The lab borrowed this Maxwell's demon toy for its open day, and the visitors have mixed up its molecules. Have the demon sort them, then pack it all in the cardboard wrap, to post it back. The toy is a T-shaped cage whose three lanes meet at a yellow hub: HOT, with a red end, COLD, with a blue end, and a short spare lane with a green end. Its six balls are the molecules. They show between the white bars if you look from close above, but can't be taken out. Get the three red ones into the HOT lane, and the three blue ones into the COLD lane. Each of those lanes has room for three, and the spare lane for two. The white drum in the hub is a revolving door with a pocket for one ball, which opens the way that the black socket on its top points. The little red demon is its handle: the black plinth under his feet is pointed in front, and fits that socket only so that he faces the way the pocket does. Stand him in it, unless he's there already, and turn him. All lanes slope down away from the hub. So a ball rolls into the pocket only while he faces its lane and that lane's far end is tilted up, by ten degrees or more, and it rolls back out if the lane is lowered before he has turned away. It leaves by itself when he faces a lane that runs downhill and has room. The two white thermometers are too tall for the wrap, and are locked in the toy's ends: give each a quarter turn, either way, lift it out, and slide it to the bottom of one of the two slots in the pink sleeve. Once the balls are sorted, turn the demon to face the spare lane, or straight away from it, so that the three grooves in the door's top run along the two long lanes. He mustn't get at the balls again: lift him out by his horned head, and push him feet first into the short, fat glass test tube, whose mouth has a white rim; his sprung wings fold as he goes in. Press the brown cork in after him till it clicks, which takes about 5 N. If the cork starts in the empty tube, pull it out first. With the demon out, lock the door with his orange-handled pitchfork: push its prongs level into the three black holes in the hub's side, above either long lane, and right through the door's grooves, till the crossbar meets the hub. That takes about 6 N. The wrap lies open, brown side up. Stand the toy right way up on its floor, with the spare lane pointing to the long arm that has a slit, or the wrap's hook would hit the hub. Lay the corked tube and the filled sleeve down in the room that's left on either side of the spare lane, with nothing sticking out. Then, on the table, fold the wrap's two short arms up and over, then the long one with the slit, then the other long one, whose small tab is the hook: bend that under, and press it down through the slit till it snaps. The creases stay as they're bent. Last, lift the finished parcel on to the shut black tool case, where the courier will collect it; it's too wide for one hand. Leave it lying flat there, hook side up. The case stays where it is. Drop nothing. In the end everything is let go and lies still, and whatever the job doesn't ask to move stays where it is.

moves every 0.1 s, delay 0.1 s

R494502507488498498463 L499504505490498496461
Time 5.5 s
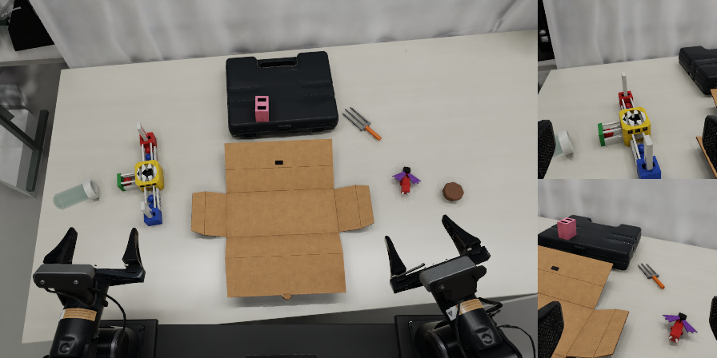C566 R561667300473522594594486531100 L425665301499522598600503501100

R488504513477497495463 L497508510480495491461
R476504526466495493477 L495511516470491485475
R467504536461495492495 L494512520466486479494
R457507546461497492500 L494515524466481476500
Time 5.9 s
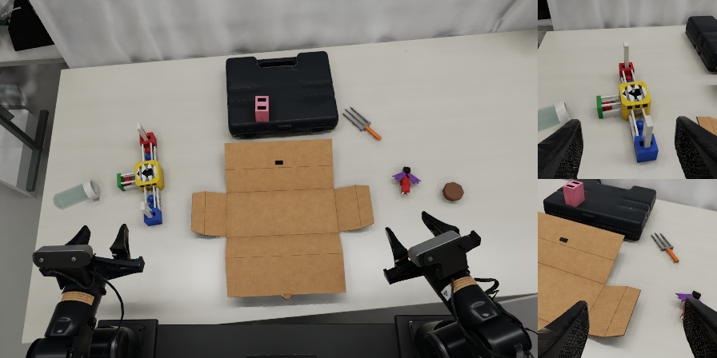C566 R554669307470554579591492540063 L423670305496550586599493509061

R452509553465499491500 L493517526467478476500
R450511557472503492500 L491518528470473477500
R449512557477505492500 L491519530471472479500
R450513557483508493500 L490521531473467479500
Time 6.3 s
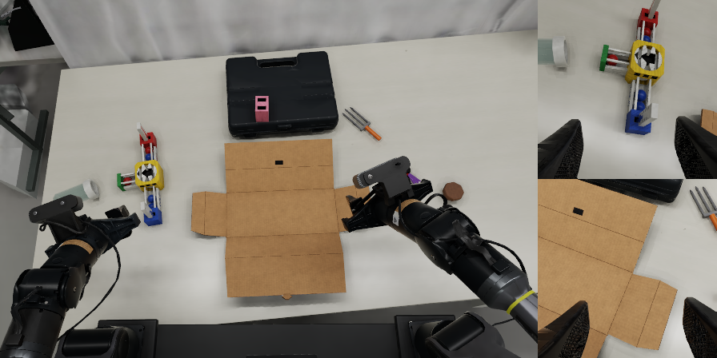C566 R537672325477581554591498542063 L421676313493579561588476541061

R450511557488509493500 L489522532474465481500
R451511558492512495500 L489523533477462482500
R451510558495513495500 L488524533478460485500
R452510558498515497500 L488525535480458487500
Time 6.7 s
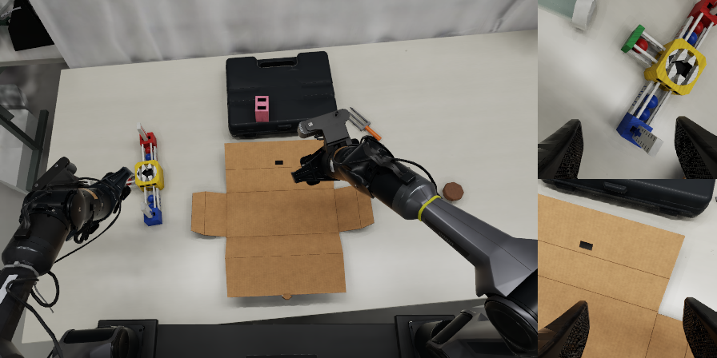C566 R519676344488588546595497531063 L418684324492594532558478578061

R452509558501516498500 L488526535481457489500
R453509559504518500500 L487526535483456492500
R453508559506519502500 L487526535485455494500
R459507552507518504500 L488522531488459497500
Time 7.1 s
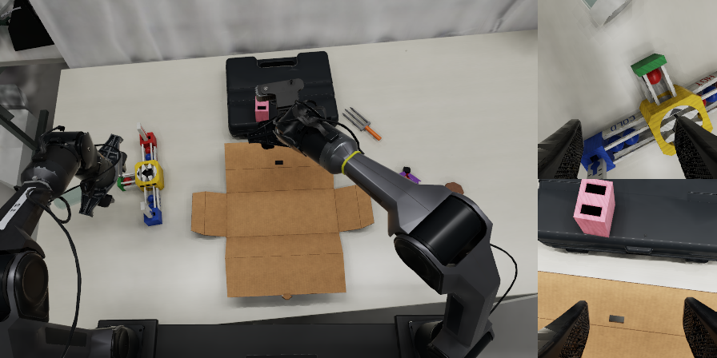C566 R501680364496586550599497514063 L414693337493599510513491599061

R465505545508516505500 L489519526490464498500
R481503527506511503500 L493511514493478500500
R494501513503506500500 L495505505496489500500
R502499505501502499500 L497501500498496501500
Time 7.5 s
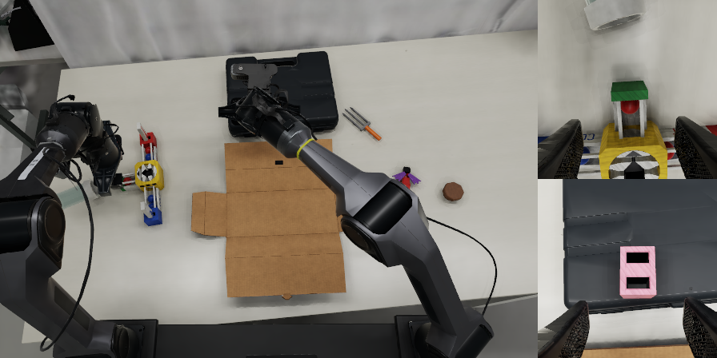C566 R491682374499583556600501501063 L412698343493600500483499598061

R503498503 L498500499
R503498502 L498500500
R502498502
R502498502
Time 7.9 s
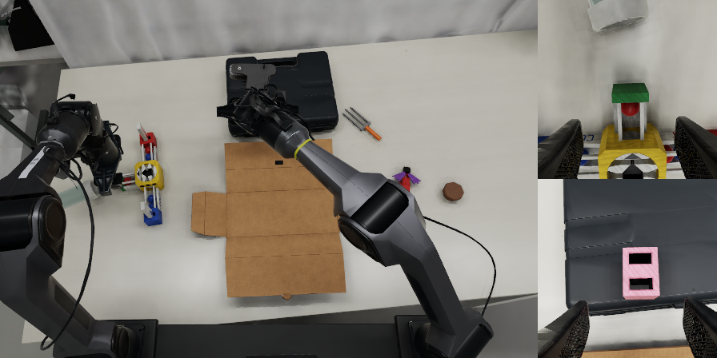C566 R491682374499583556600501500063 L411698343492600499482499598061

R502499502
hold
hold
hold
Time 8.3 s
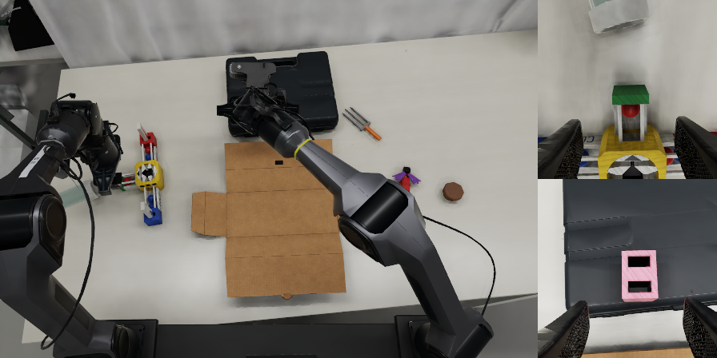C566 R491682374499583556600501500063 L411698343492600499482500598061

hold
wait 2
L499511501
L499521502
R502509508 L498529503
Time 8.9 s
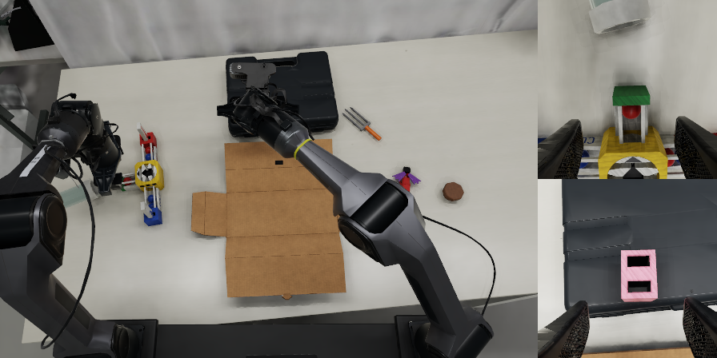C566 R491682374499583556600501500063 L411700343492600497482501598061

R503519517 L498533502
R503525521 L498530500
R501526521 L498526499
R497521517 L498521499
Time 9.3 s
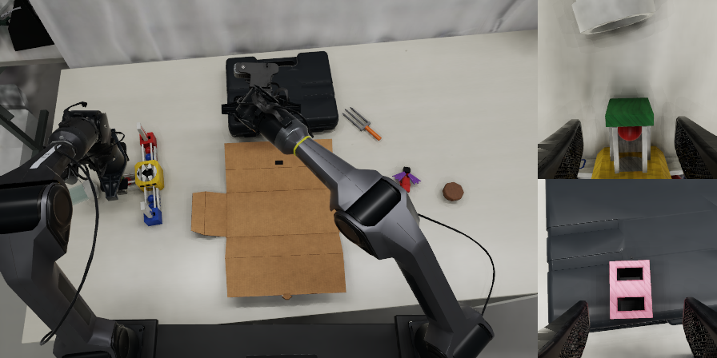C566 R494689380502583555600499498063 L411709344492600497482501598061

R495515513 L498518499
R494507508 L498513499
R494502504 L499508499
R494498502 L499504499
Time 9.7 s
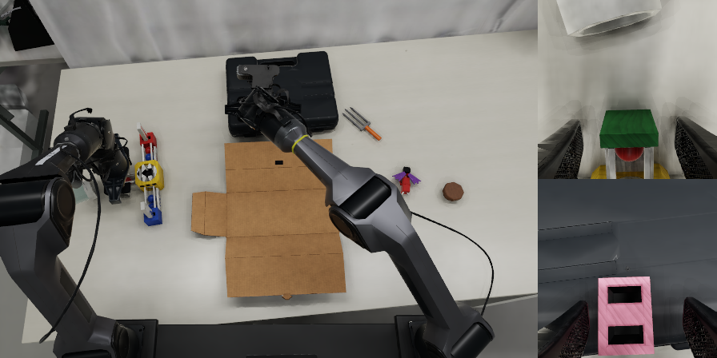C566 R494694383502583555600498498063 L410713344492600498482501598061

R494497501 L499503498
R494498501 L499503498
R494498501 L499503498
R495499501 L500502498
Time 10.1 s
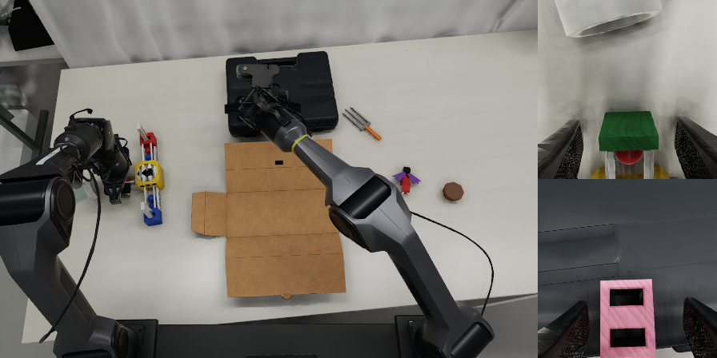C566 R493693383501583556600499499063 L410714344492600498482501598061

R496499500
hold
hold
hold
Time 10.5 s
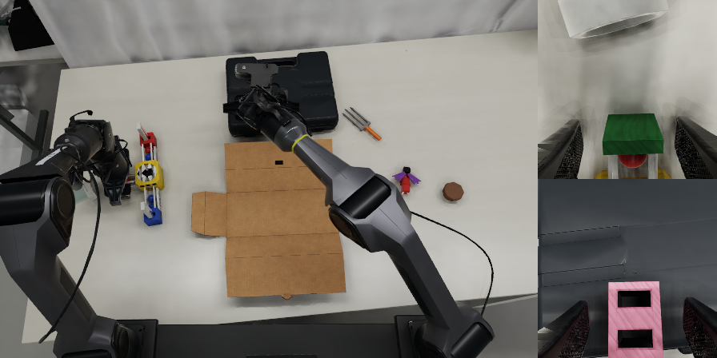C566 R492693383500583556600500500063 L410714343492600498482501598061

hold
R500500500500501500460 L500499500500499500460
R500500500500501500460 L500499500500499500460
R500500499500500499460 L500500500500499500460
R501501499500500499470 L500499501500500500470
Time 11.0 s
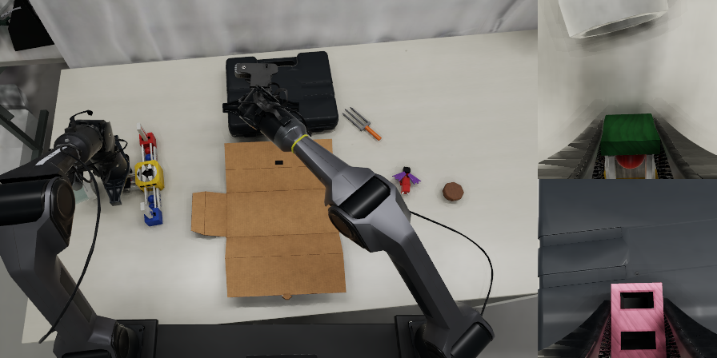C566 R492693383500583556600501500030 L410714343492600498481501598031

R501501499500501499471 L500500501500500500470
R501501499500501499471 L500500501500500500470
hold
R507492494499498498490 L502486501500501500490
R513483489497496497490 L504473500500503500490
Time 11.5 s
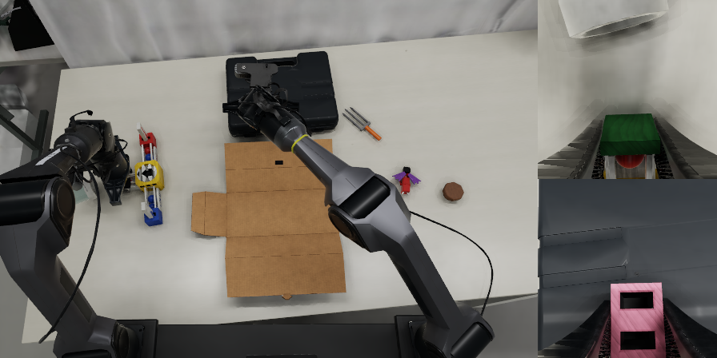C566 R492693383500583556600500500030 L410714343492600498481501598032

R526483482492486494490 L519463499501511500490
R535485479488476492490 L532457499503519499490
R546490478486469492490 L547461499503527499490
R549493479486465494490 L555469497503531499490
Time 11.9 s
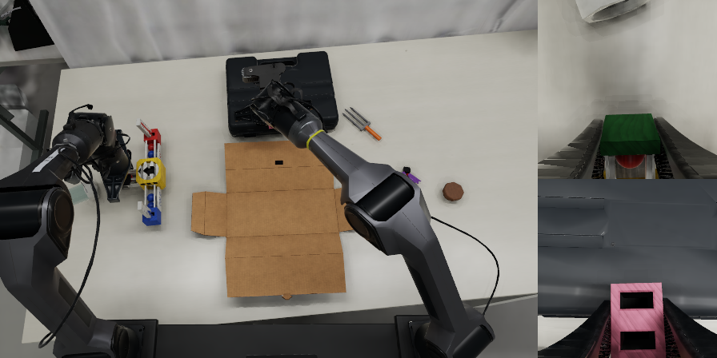C566 R503690376498590544597492521030 L417703343491600501496499600032

R549495478488464498490 L558479494501532499490
R547496477490464501490 L559485492500533499490
R546496476494466504490 L559491491499533500490
R545496477497467507490 L559494491498533500490
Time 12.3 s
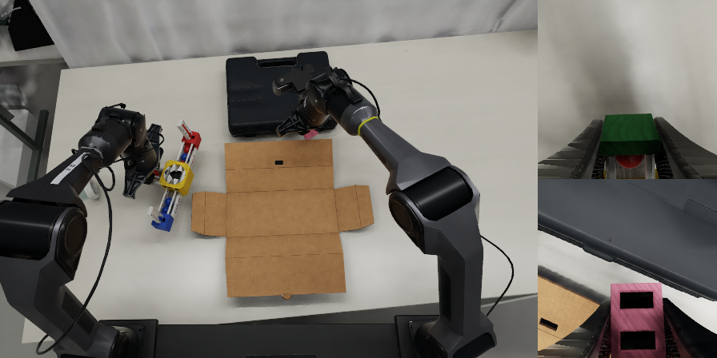C566 R521690368486596526582496558030 L435699342492600505532498595032

R544499478500469509490 L559497491498532500490
R543502480503471510490 L560498493498532500490
R542507481506474511490 L562499495498533499490
R540511481508476512490 L563500495499533499490
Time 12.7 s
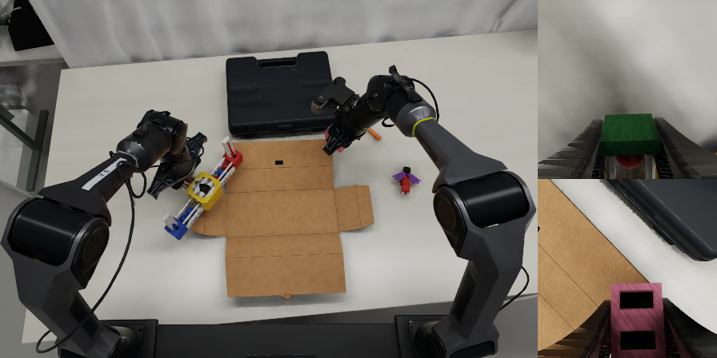C566 R537692359469594515558506581030 L454700340492600505564501577032

R538517483510478513490 L563501494499533499490
R537521485511480513490 L564501493499532499490
R533523487512484511490 L564503493499532499490
R530524489512487510490 L564504492500531499490
